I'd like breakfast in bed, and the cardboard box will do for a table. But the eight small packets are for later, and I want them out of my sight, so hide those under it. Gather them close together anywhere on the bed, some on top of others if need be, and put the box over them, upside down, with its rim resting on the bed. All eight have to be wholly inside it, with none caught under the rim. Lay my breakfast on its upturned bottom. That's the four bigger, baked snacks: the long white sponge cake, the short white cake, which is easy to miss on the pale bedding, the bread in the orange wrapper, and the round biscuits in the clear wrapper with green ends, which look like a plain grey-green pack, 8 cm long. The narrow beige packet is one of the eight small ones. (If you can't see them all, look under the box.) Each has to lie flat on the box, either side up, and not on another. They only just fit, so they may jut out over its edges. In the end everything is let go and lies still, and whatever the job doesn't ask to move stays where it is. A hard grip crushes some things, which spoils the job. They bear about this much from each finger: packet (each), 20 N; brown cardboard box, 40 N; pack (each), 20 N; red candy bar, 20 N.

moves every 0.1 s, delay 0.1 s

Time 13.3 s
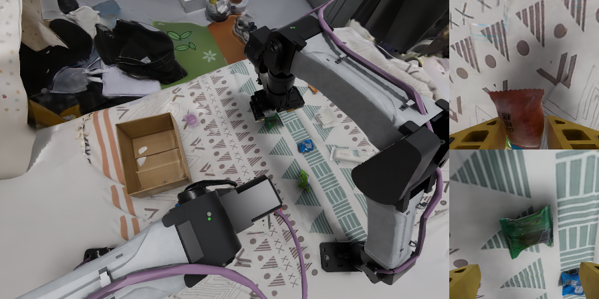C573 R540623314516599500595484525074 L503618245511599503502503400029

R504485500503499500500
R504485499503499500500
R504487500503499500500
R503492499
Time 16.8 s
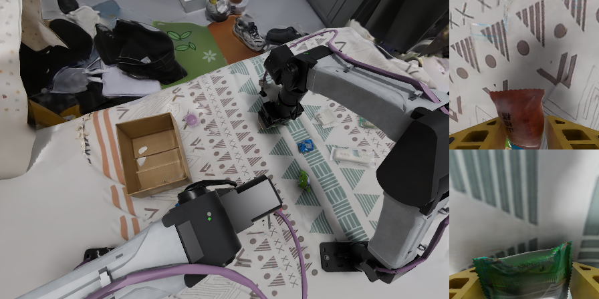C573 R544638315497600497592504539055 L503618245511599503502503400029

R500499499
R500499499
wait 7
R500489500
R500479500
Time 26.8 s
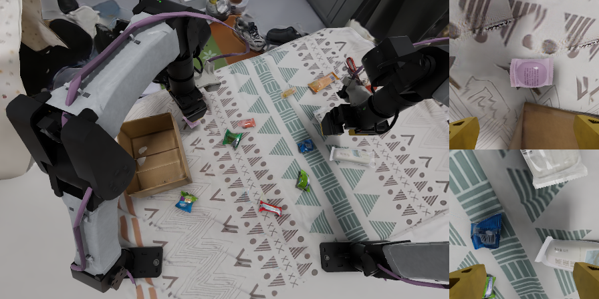C573 R581617297496600499600504501066 L476619317492600495558501418071

L501502501
R494500491501491500500 L500512500501500501500
R487499481501481500500 L500522500501500502500
R479498467501464499506 L499536499501500503500
R476495458502450499506 L501540503504500503500
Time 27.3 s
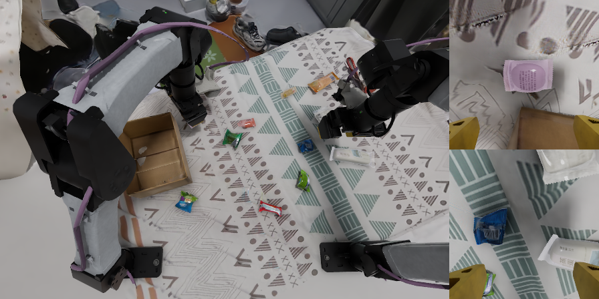C573 R576618291496600498597505522069 L475628314488599491557499418071

R476494456503440499507 L502537506505500501500
R477495456503434498500 L503531510506500500500
R478498456502433497505 L503517512506500499495
R479499455501433497500 L502509511505499499495
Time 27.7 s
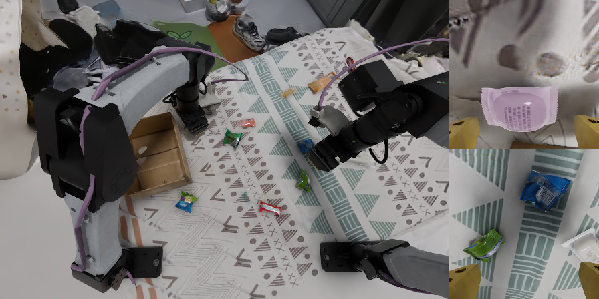C573 R567615279497600499571503571076 L475637314487599493557502418070

R484504460500447497500 L502506507503499499495
R489507466500460497500 L501505505502500499495
R497507479500477498500 L501505504502500499495
R502505489500487498500 L502505504501500499495
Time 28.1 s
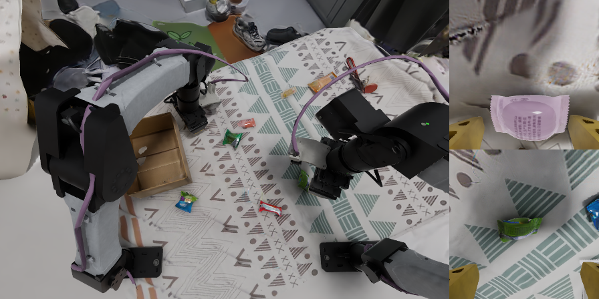C573 R560616268499600498531502595077 L474637315486599496557504418062

R504503497501494499500 L502505503500500498495
R505502498501497499500 L502505502500500498495
R505502498 L503504501499500498495
R505502498 L503504499499500498495
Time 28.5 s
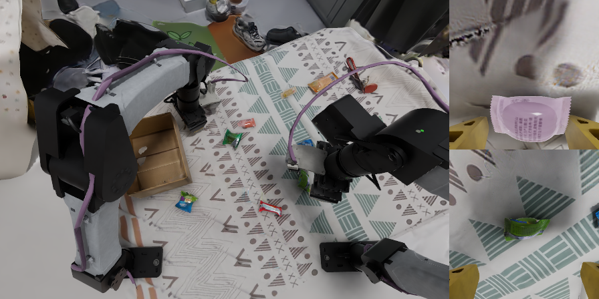C573 R560616268499600498527502596077 L474637316485599497557506418056

R504502498 L503504498498500498495
R503501499 L503504498498500498495
L503504497498500498495
L503504497498500498495
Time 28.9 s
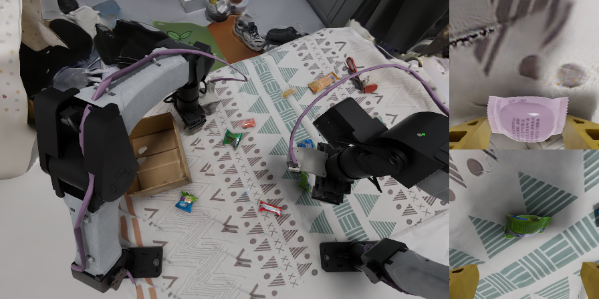C573 R561617267500600499526501597077 L474637316485599497557506418053

L503504497498500498508
L503504497
L503504497
R500511499500504500500 L503492497
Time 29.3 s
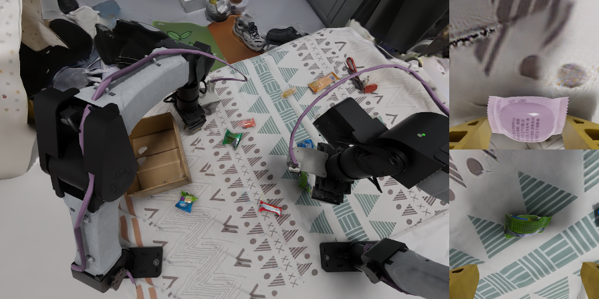C573 R561617267500600499525501597077 L474637316485599497557506418053

R501521499500507500500 L503481497
R501537499500510500500 L504458498
R500545502501513501500 L502436499
R498543505501511501500 L498427497502490499500
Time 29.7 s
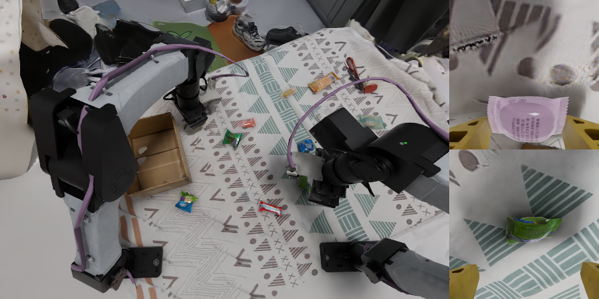C573 R563628264501600497531502595077 L477626319491600500558505419053

R496537508502508501500 L494429491503479499500
R494522511503506502495 L491441484503462497500
R495511510503504502495 L491441486505448494500
R496504507501503501495 L492439489509439490500
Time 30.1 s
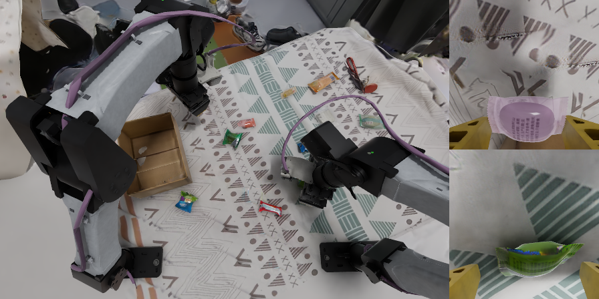C573 R562634266500600499534501594073 L478616318494600500577504436053

R499504504500503500495 L492436494511434488500
R500504502499503500495 L491439496510443489500
R500504501499503500495 L491445496509454490500
R500503501499503500495 L492471496503470495500
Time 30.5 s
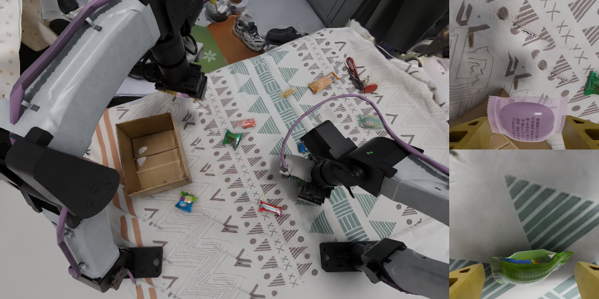C573 R562635266500600500535500594067 L479602318504600509599497486053

R500502500499502500495 L492493495498482500500
R500501500499501500495 L491504495496490503500
R500500500499500500495 L490511496496494504500
R499499500500500500495 L490510496496496504500
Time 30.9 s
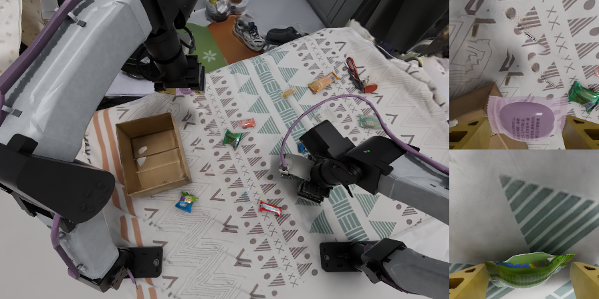C573 R562635266500600499537501593059 L479602317505600507600495499053

R499499500500500500495 L490507497497497504500
R499499500500500500495 L491500500499497503500
R499499500500500500495 L491498500500497503500
R499499500500499500495 L491498500500498503500
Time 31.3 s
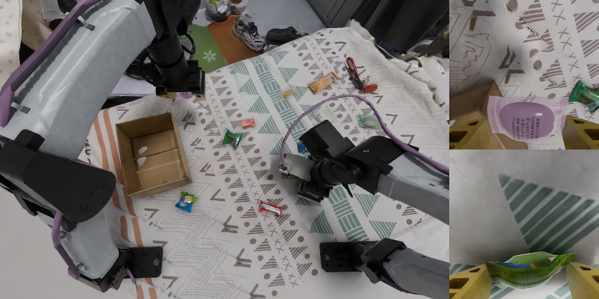C573 R562636266500600499537501593055 L479603317505600506600495500053

R499499500500499500495 L491498500500498503500
R499499500500499500508 L491498500500498503500
L493498499500499503500
L495498499
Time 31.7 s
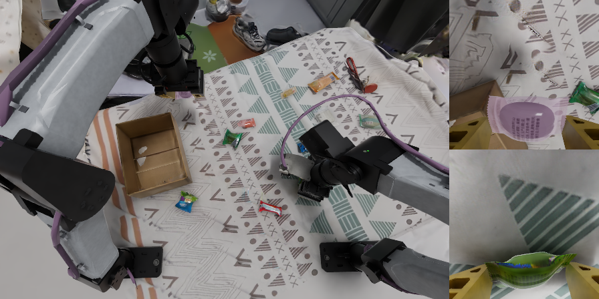C573 R562636266500600499537501593055 L477603317504600506600496501053

L497498499
L498498499
hold
L500498500
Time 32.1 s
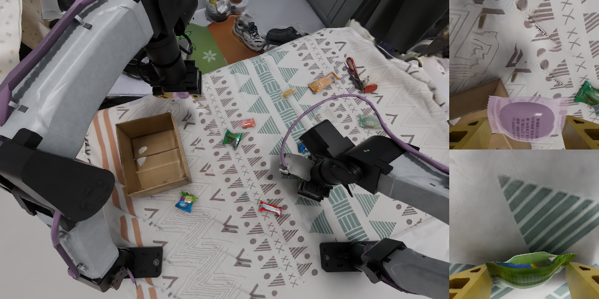C573 R562635267500600499537501593055 L476604317502600506600498501053

L501498500
L501498500
hold
hold
L501498500
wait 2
R499487501
R498475501
R481465509500495500500
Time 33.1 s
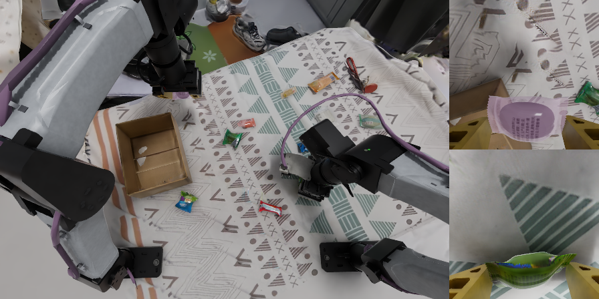C573 R562633267500600499537501593055 L476604317502600506600498501053

R466461515500489500500
R447473521499481500500
R439489523497476498500
R440503522496475497500
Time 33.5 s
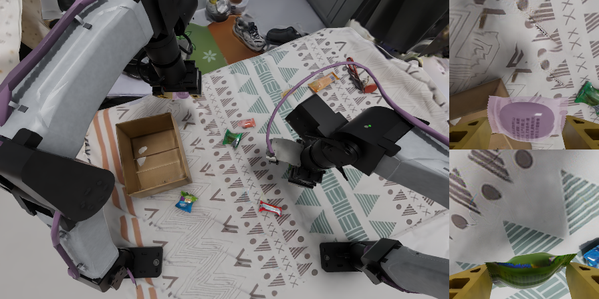C573 R545622277498600501522499597055 L476604317502600506600498501053

R442505522497476498500
R455506517498482499500
R466507512499487499500
R484507502498492498500
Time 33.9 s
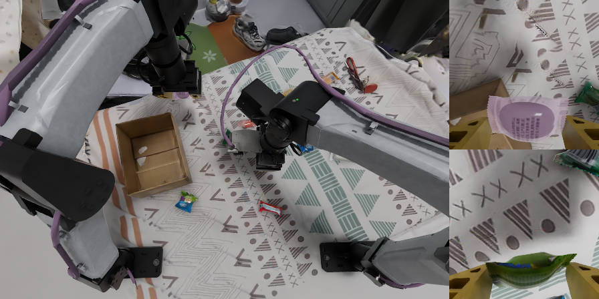C573 R527624285499600501503500600055 L476604317502600506600498501053

R494505497498495498500
R500503496498497499500
R501501497
R500501497
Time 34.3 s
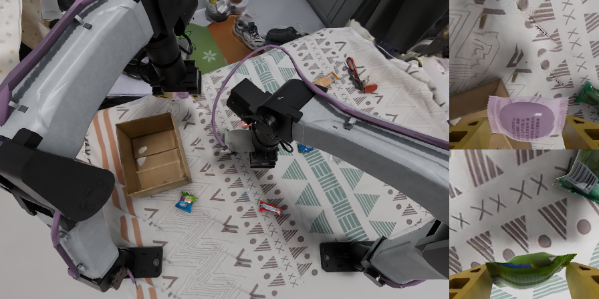C573 R526625285500600499499501600055 L476604317502600506600498501053

R500501497
R500501498
R499501498
R499501498
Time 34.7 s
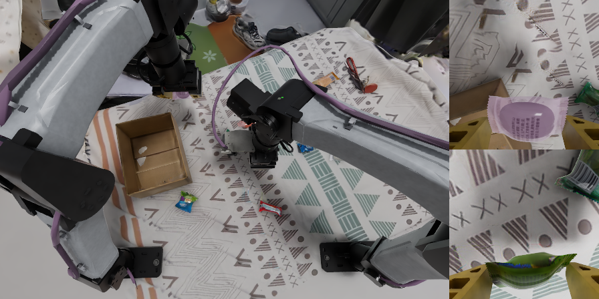C573 R526625285500600499499501600055 L476603317502600506600498501053

R499501498
hold
hold
hold
hold
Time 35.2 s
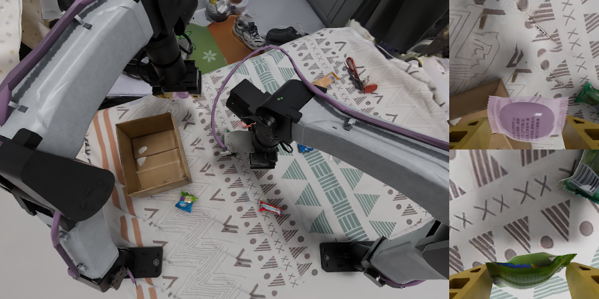C573 R526625285500600499498501600055 L476603317502600506600498501053

hold
R501512500
R501523500
R501531500
R500532501
R497521503
R496510505
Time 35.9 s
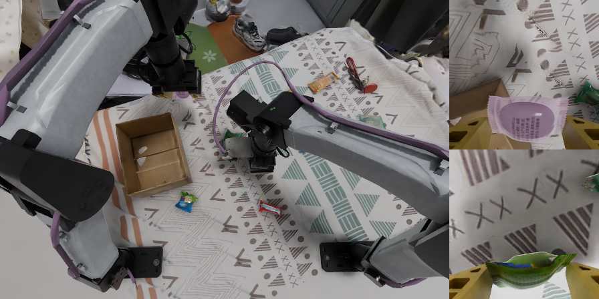C573 R527634283502600497498503600055 L476603317502600506600498501053

R496503505502501502514
R498501503502501501510
R499499502
R499496502
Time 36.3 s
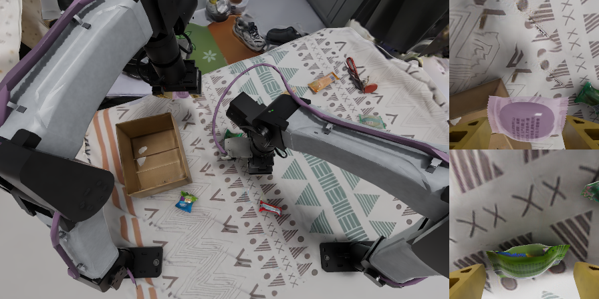C573 R526634284501600498498502600065 L476603317502600506600498501053

R498484500
R496472499
R478461488506504504500
R462455477511507508500
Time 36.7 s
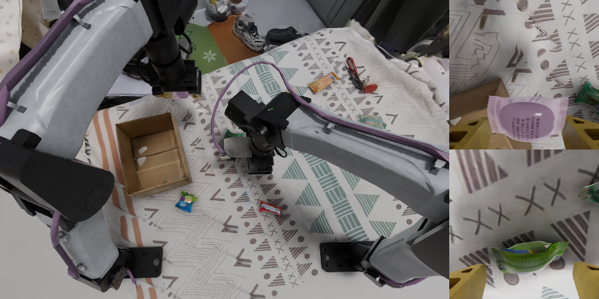C573 R524631283500600498498502600065 L476603317502600506600498501053

R446460463515515515500
R437464459518523521500
R433472462516532530500
R431477467513538536500
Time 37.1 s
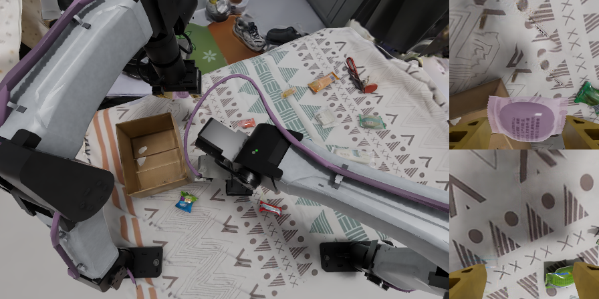C573 R506623266487599510507491599065 L476603317502600506600498501053

R429478472508539539500
R425473476505537541500
R434475484503529535500
R446479491502523528500
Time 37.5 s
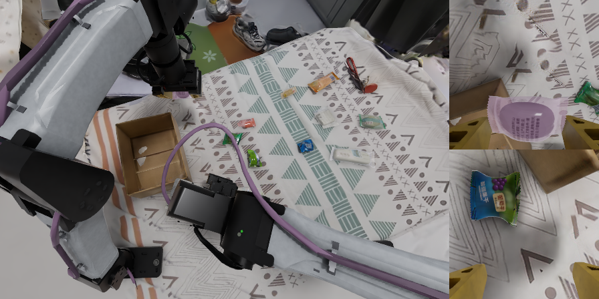C573 R485621250462590522537494593065 L476603317502600506600498501053

R466484502501516519500
R479490509502512512500
R487490512502509509500
R490490512503507507500
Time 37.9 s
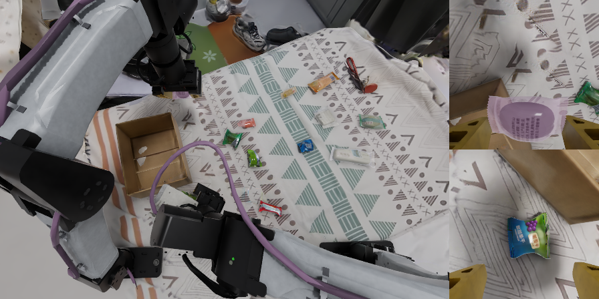C573 R480620249457587524545498589065 L476603317502600506600498501053

R491490511503506506500
R491490510503505506500
R492491509503504505500
R494493507502503504500
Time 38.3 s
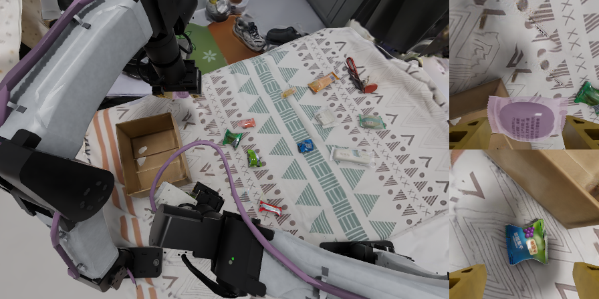C573 R479619251455585527548498588065 L476603317502600506600498501053

R496495504501501502500
R497496502
R499498500
hold
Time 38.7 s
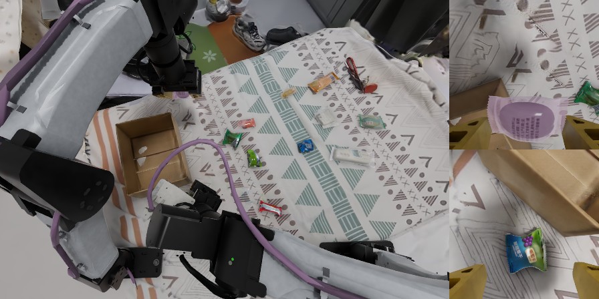C573 R477617252453583528549498587065 L476603317502600506600498501053

R502502499
R502502499
R502502499
R502502499
R502502499
R502502499
R502502499
R501502499
R501502499
hold
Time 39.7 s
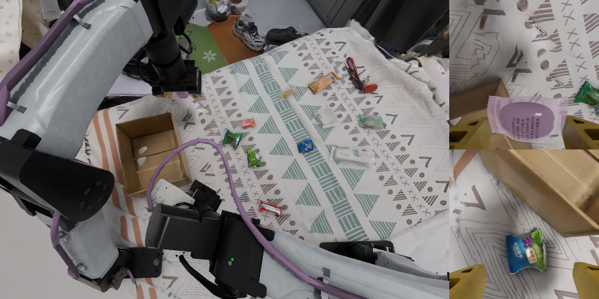C573 R478617252453584528549498587065 L476603317502600506600498501053

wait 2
R498511501
R496521501500498500500
R494538502
R494549502500496501500
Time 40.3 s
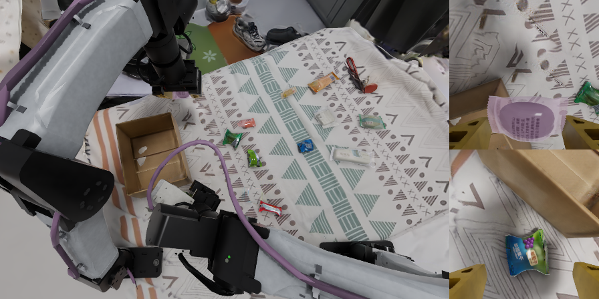C573 R477622252454584528548498587065 L476603317502600506600498501053

R495545503501497502500
R494534504501498503500
R492513504502499505495
R491501504502499506495
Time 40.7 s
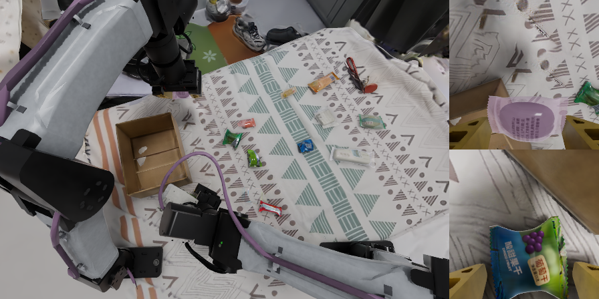C573 R477636252455585527547497588063 L476603317502600506600498501053

R497502502501499503495
R499503502500500502495
R500503502500500501495
R501503502500500500495
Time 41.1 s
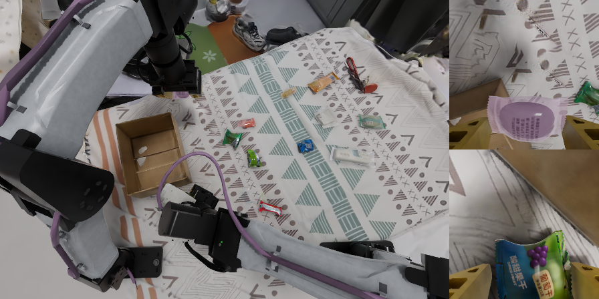C573 R476635252452584527546498589056 L476603317502600506600498501053

R502503501500500500495
R502503501500500500495
R502503500500500499495
R503503500500500499495
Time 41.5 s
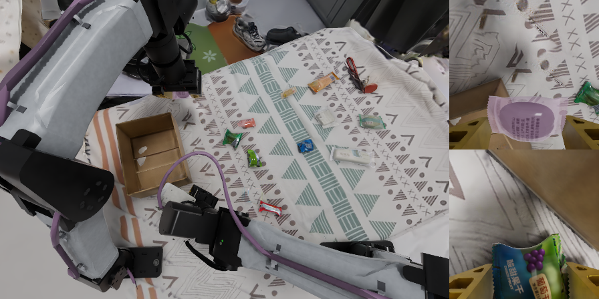C573 R475635252451583527546498589050 L476603317502600506600498501053

R503503499500500498495
R503503499499500498495
R503503499499500498508
R503502499
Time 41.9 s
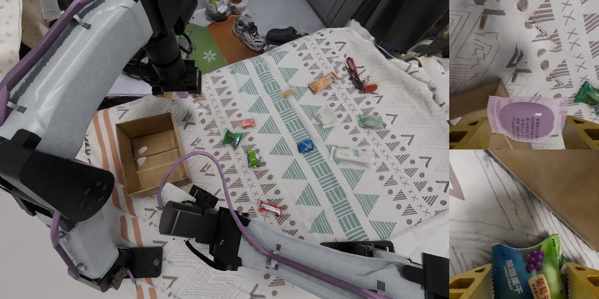C573 R475635252451583527546498589049 L476603317502600506600498501053

R503503499
R503491499
R503479500
R503457500
R501435500500502500500
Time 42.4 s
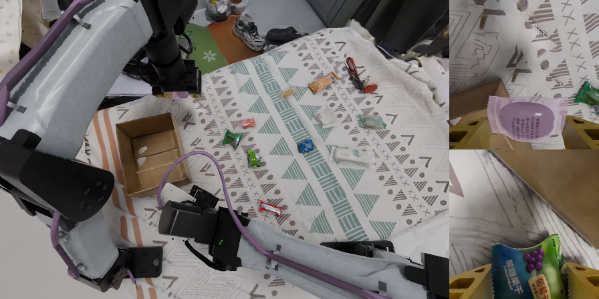C573 R477635252455586526546497589049 L476603317502600506600498501053

R505414509500512502500
R509400518500522505500
R529416534500536504500
R550442547500546501500
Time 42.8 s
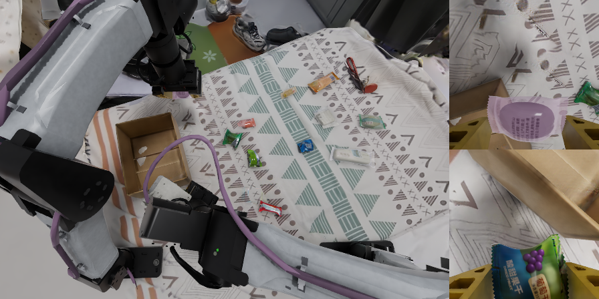C573 R478614255459586530557499582049 L476603317502600506600498501053

R566469556501554499500
R569479558503558500500
R563486556507557503500
R558491554510554506500
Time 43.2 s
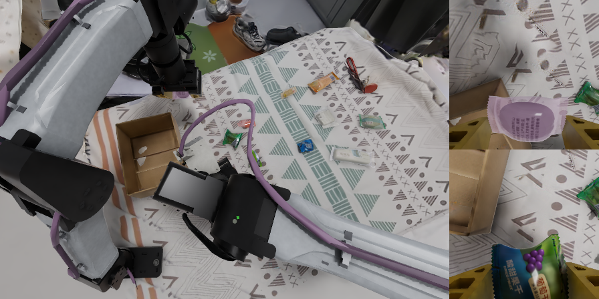C573 R498612272487589543591493541049 L476603317502600506600498501053

R543511543511543507500
R531531531511532506500
R513534517510519506500
R498529513509511507500
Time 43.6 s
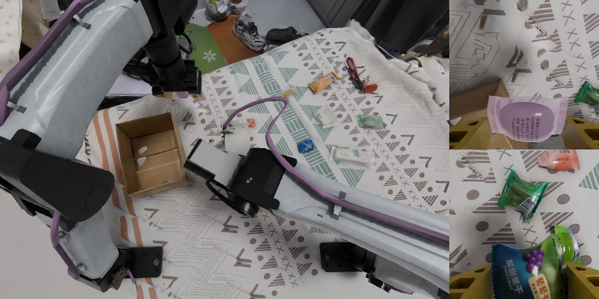C573 R514623281506587549599490507049 L476603317502600506600498501053

R489510512509506508500
R486496512509504508500
R488487510509503507500
R491487509508503505500
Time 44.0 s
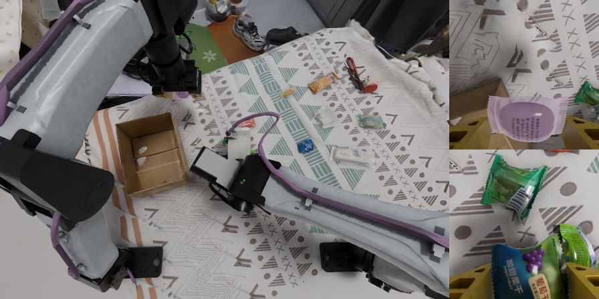C573 R512629282505586550600493503049 L476603317502600506600498501053

R493487507507502504500
R494488507506502504500
R495489506505502503500
R495490504504501503500
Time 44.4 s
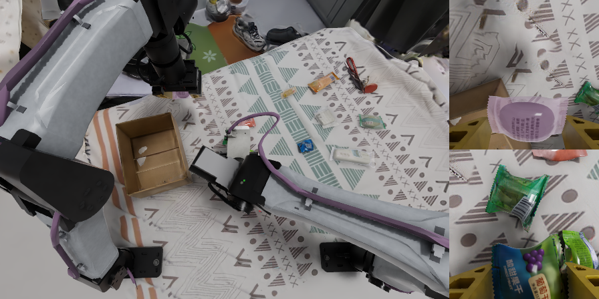C573 R512628284504585553600494501049 L476603317502600506600498501053

R496491502503500502500
R496492501
R496493500
R496494500
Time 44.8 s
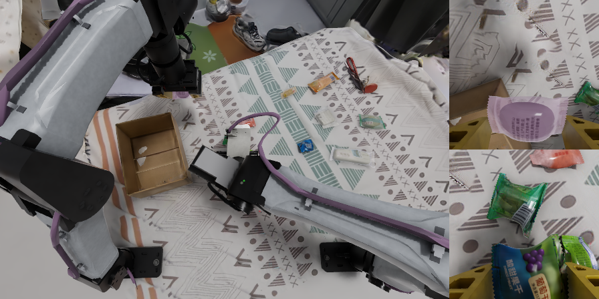C573 R512628285505583555600494500049 L476603317502600506600498501053

R497494500
R498495500
R499496500
R499498500
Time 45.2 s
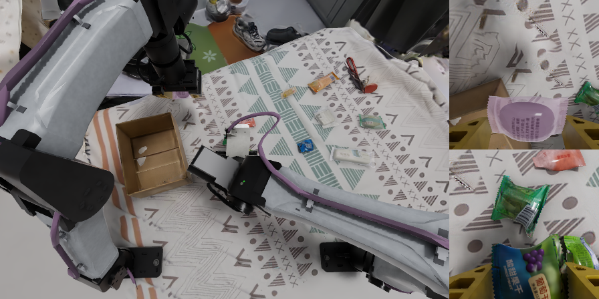C573 R511626285503583556600496500049 L476603317502600506600498501053

hold
hold
hold
R500512499
R500523499
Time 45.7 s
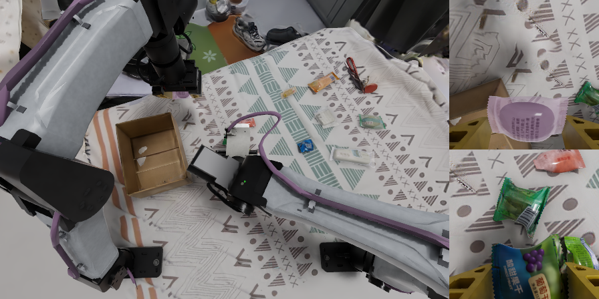C573 R511626285503583556600496500049 L476603317502600506600498501053

R501531499
R504538497
R504534497498500497500
R504528497498500497500
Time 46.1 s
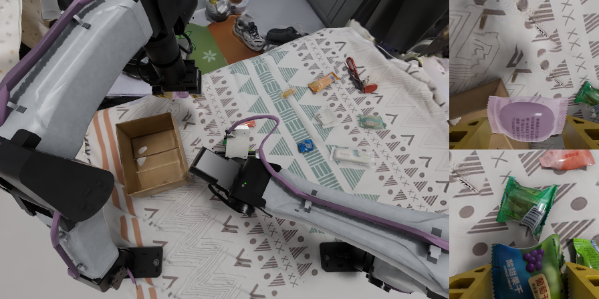C573 R510630285500582557600499500049 L476603317502600506600498501053

R505522497497500496514
R506520497497500496510
R507518496497500496500
R507515496497500496500
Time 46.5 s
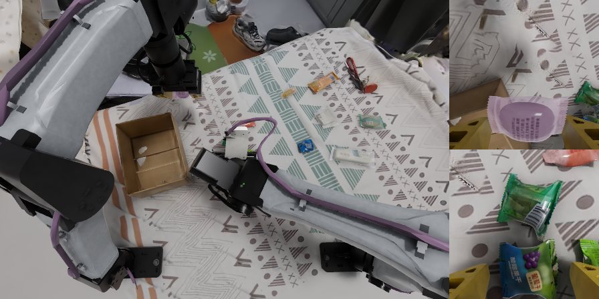C573 R509631286500582558600500500060 L476603317502600506600498501053

R508502497497500496500
R508490499497500496500
R521479515495507498500
R531468531493514502500
